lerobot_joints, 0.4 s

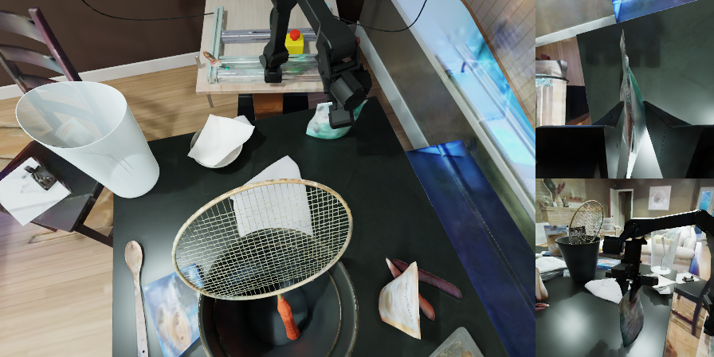R joints 24 103 92 -78 -22 -67, 278 193 170, -14 34 -93, 99 4 -14, 19. Camera 826 -6 834, -44 -2 -90, 1 100 -2
{"j1.pos": 24.1, "j2.pos": 103.1, "j3.pos": 91.7, "j4.pos": -78.3, "j5.pos": -21.7, "j6.pos": -66.6, "grip.pos": 22}

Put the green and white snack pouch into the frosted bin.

{"j1.pos": 24.1, "j2.pos": 103.3, "j3.pos": 94.4, "j4.pos": -80.6, "j5.pos": -21.7, "j6.pos": -66.6, "grip.pos": 18}
